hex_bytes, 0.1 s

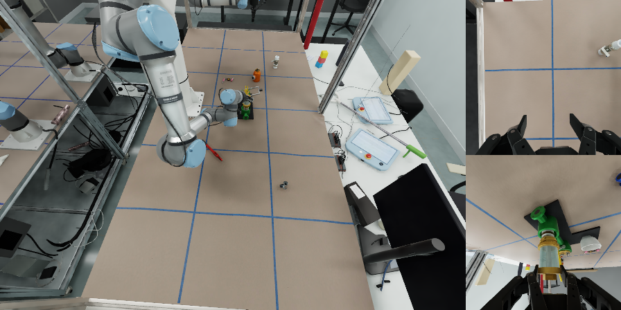R 106 861 1045, 40 58 71, -86 -2 50, 51. L 185 763 1954, 0 100 4, -7 4 -100, 87. Camera 1009, 1 83 56, 100 -1 0

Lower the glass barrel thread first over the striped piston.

80B7FD803800800800E24800800800800800800016
